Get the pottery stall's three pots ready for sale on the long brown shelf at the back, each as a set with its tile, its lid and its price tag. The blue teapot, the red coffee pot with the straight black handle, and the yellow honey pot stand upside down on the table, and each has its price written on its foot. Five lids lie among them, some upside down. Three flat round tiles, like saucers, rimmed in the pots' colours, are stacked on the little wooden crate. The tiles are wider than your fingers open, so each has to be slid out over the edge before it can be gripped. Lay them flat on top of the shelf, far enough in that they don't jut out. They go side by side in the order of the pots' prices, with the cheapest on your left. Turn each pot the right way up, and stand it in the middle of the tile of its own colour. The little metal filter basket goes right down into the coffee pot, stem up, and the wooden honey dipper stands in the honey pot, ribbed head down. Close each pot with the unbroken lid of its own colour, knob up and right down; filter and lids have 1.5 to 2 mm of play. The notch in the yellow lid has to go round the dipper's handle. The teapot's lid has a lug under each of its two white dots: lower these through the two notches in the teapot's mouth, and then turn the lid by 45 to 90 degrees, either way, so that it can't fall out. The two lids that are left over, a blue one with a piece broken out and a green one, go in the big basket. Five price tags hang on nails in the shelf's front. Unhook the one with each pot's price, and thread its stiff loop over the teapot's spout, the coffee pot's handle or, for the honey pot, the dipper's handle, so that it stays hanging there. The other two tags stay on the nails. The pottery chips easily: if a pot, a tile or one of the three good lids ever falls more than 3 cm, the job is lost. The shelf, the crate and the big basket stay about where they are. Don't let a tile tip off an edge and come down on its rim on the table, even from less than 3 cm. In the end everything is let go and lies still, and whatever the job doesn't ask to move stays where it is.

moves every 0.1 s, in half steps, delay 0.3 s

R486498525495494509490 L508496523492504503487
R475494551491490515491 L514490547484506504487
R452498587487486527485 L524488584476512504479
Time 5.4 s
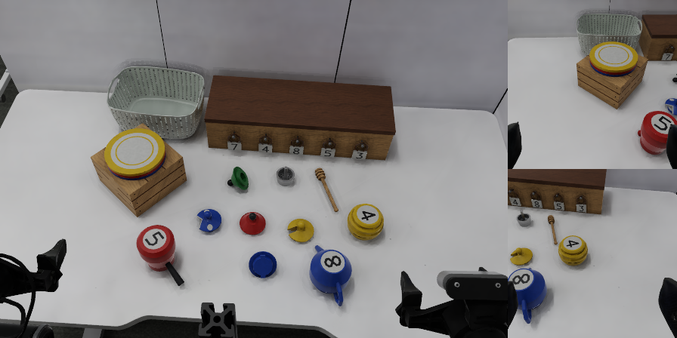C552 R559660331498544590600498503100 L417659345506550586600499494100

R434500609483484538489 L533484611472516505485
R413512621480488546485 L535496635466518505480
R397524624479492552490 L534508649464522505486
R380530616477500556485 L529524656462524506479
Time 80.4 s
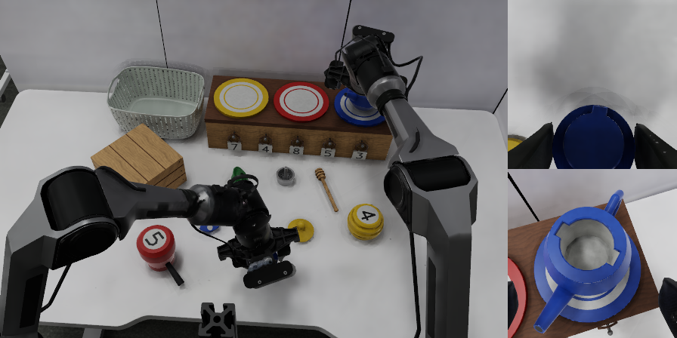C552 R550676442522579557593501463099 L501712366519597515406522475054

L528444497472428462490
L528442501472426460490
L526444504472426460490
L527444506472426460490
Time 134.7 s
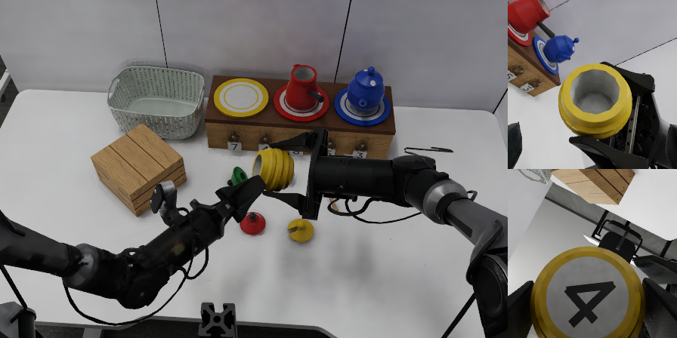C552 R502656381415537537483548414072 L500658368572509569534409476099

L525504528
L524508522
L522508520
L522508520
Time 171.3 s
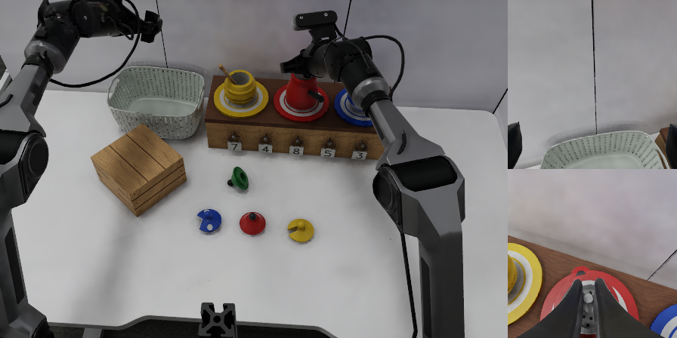C552 R519668451478563575597503526007 L440650464519558579596504474099

R500514500
R500512500
R500514500
R500512500
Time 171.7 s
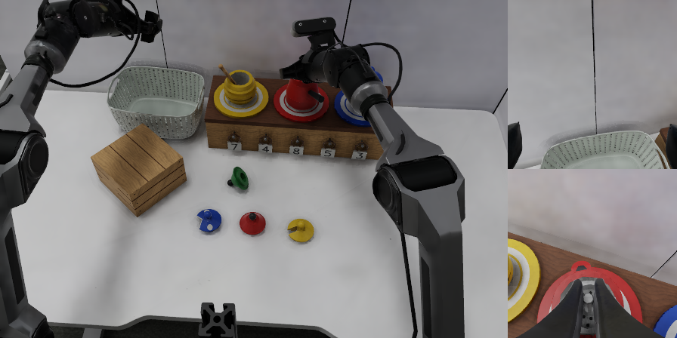C552 R519671451478563575597503526007 L440650464519558579596504474099

R500510500
R500510500
R500508500
R500506500
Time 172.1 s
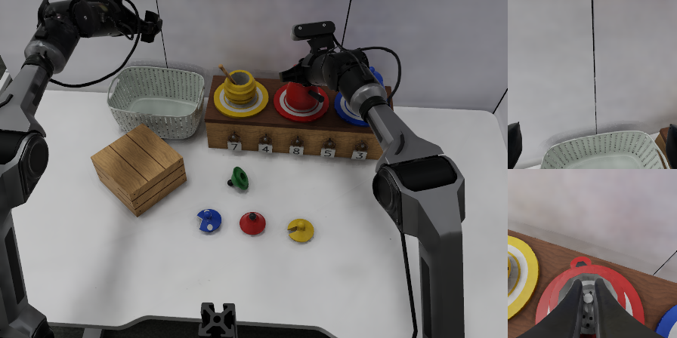C552 R519673451478563575596503526007 L440650464519558579596504474099

hold
hold
hold
hold
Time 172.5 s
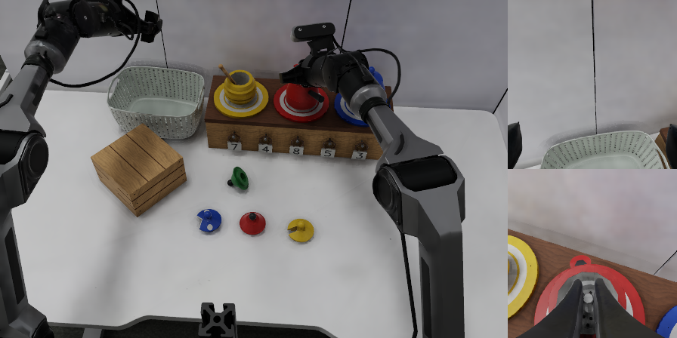C552 R519673451478562575596503526007 L440650464519558579596504474099

hold
R500502500498502500518
R500502500498502500518
R500502500498502500512
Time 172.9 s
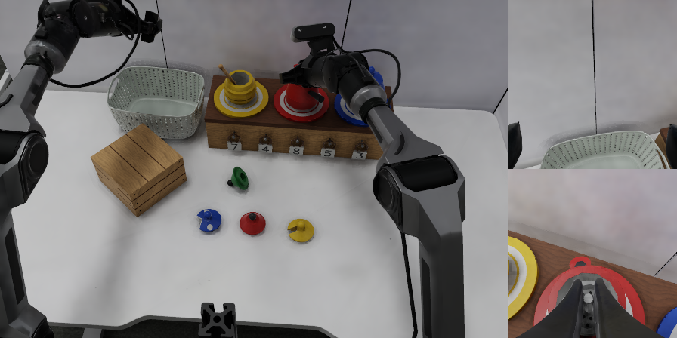C552 R519673451478562576596503526007 L440650464519558579596504474099

hold
R502484484
R505466467
R495456448500496500500
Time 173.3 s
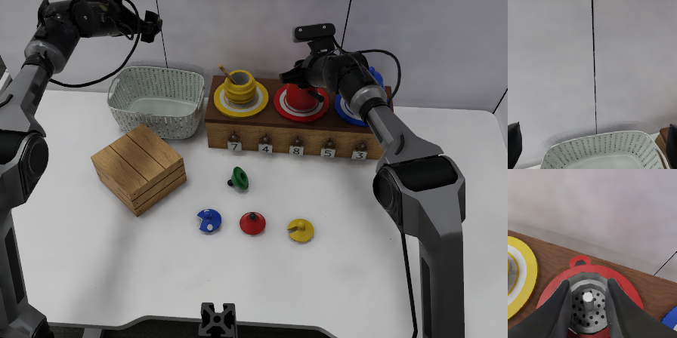C552 R519674451478562575597503526023 L440650464519558579596504474099

R484448439500492504500
R453462426501486510506
R419482413500478518506
R396506395502476522507
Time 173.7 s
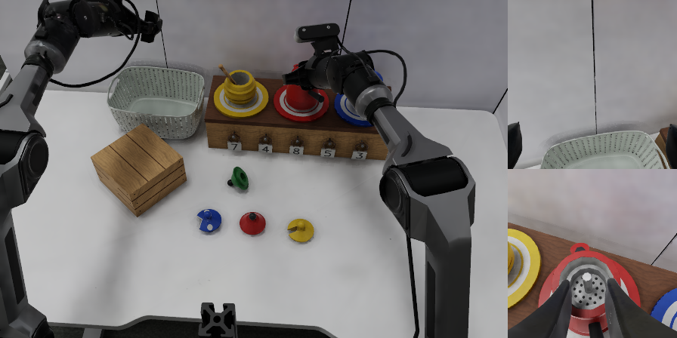C552 R520670446478563574597504525023 L440650464519558579596504474099

R390522382504476526500
R406542374512486521506
R426560372517494514500
R444576375520504504506
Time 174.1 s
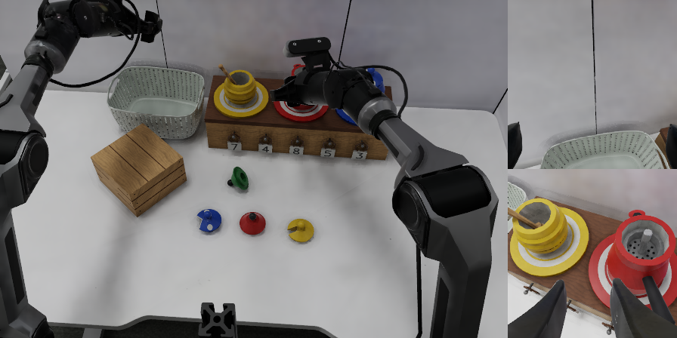C552 R509669430465562570593513535031 L440650464519558579596504474099

R454584378522508498500
R471588382517514490500
R479586381509518487500
R492576392500518484500
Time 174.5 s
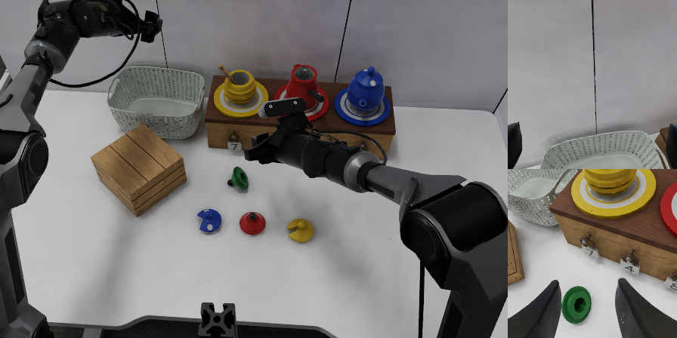C552 R497682407458556572590516540038 L440650464519558579596504474099

R503576399494520480500
R511562423492516481500
R515546442492512483500
R511526467495506488500
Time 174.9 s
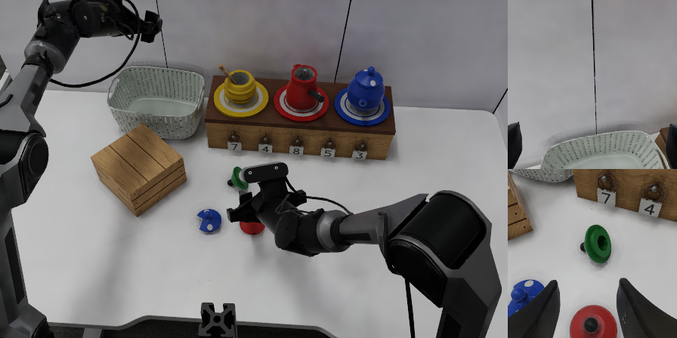C552 R492696387468556576594509533039 L440650464519558579596504474099

R507514485497504494500
R505508493
R504506496
R502506496
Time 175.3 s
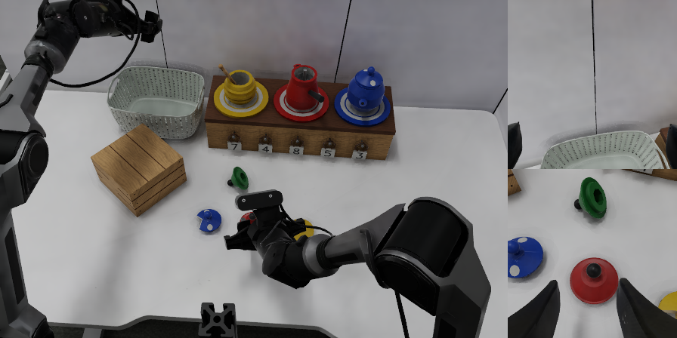C552 R494703378477561576597504526039 L440650464519558579596504474099

R502506496
R502506496
R502504498
hold
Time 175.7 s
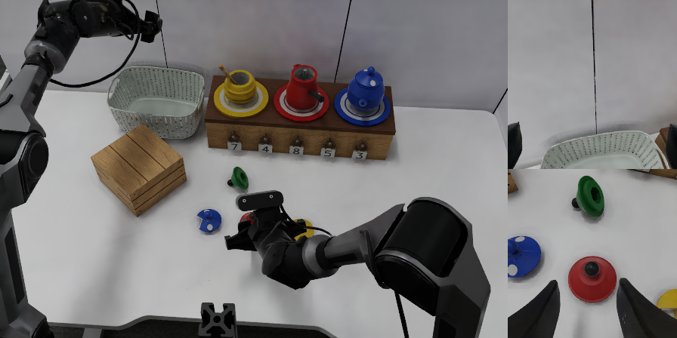C552 R494703378478561576597504525039 L440650464519558579596504474099

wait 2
R499508510
R498516522
R495522533
R490520539
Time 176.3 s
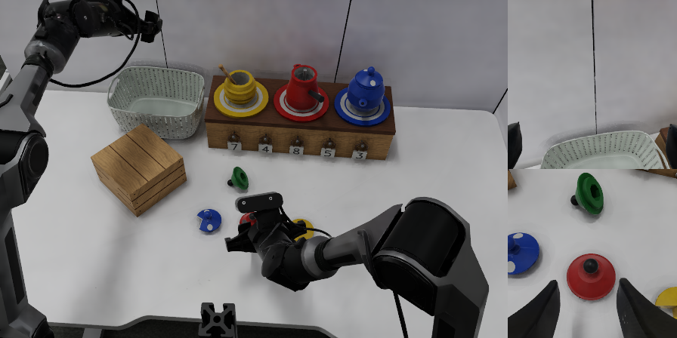C552 R494704378478562576597503526039 L440650464519558579596504474099

R487516537
R489508527
R488506525
R488506523
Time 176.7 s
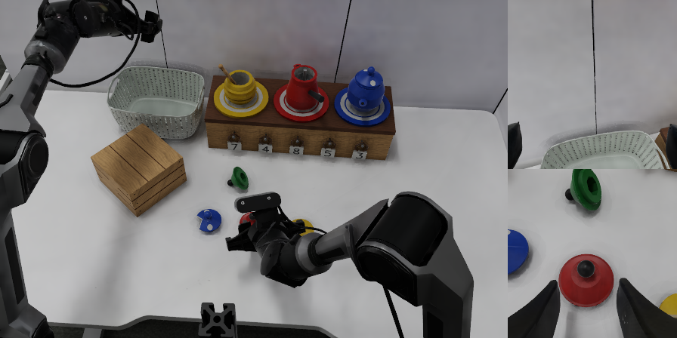C552 R494709382479562575597501526039 L440650464519558579596504474099

R490506523
R490506521
R492502517
R492502517
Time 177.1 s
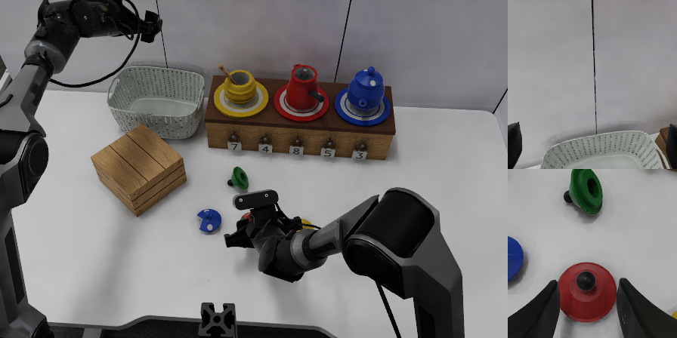C552 R493711384479562576597501526039 L440650464519558579596504474099

R490504519
R491502515
R493498511
R493496509
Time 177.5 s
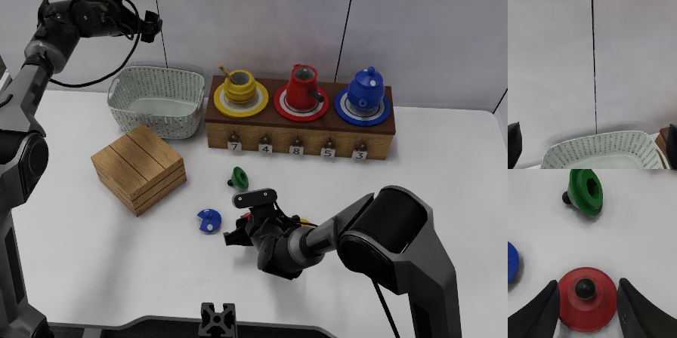C552 R493713386479562576597501526039 L440650464519558579596504474099

R493494509
R495494509
R495494507
R494496505
R496496504
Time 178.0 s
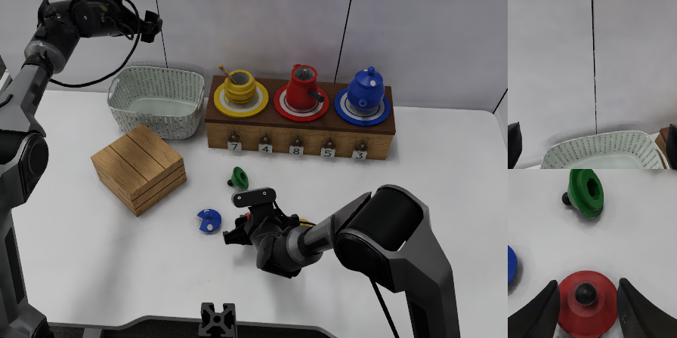C552 R493713387479562576597501526039 L440650464519558579596504474099

R498498502
hold
hold
hold
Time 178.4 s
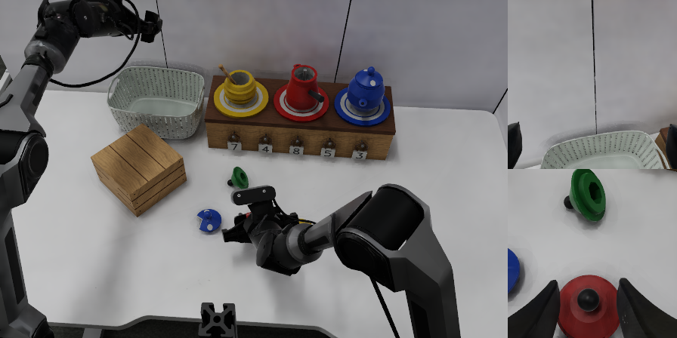C552 R492713388478562575597502526039 L440650464519558579596504474099

R500498500502500500461
R500500500502500500461
R500500500502500500476
R500500500502500500487
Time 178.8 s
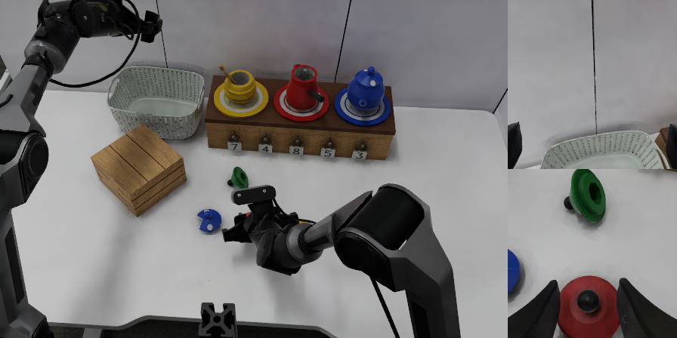C552 R492713388478562576597502526025 L440650464519558579596504474099

R502500500502500498487
R502500500502500498487
hold
hold
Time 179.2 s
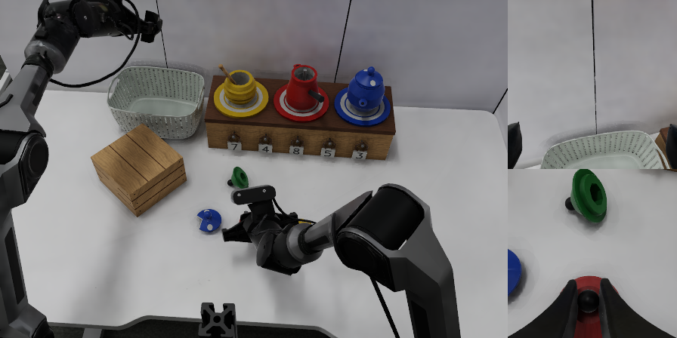C552 R492713388478562576596503526014 L440650464519558579596504474099

R502478504
R503456506
R509434531506496503490
R511418555509492509490
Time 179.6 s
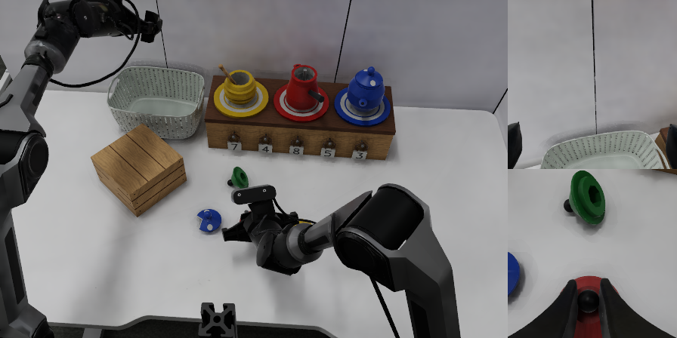C552 R492712388478561576596502526014 L440650464519558579596504474099

R524402586511486515490
R534390605512482517490
R540376607506484520490
R544366602500486518490
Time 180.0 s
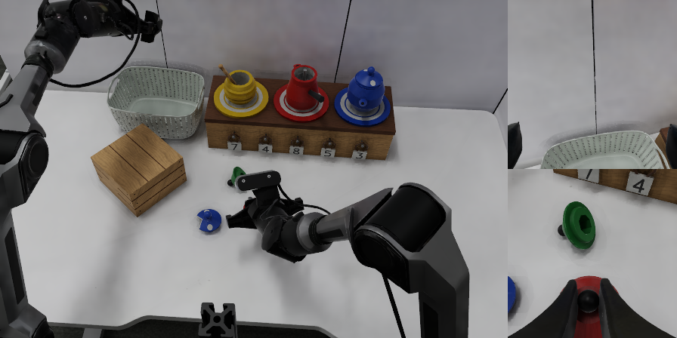C552 R494704394476559577596502528014 L440650464519558579596504474099

R543356590491490515490
R542352580485494513490
R554368577482502502490
R568386578483508492490
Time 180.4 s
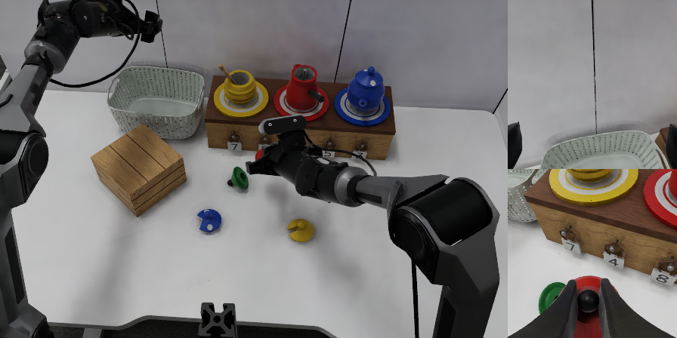C552 R502682414463553576592513536014 L440650464519558579596504474099

R584426576490514481490
R591462572494518474490
R578490555496516476490
R562498540496514480490
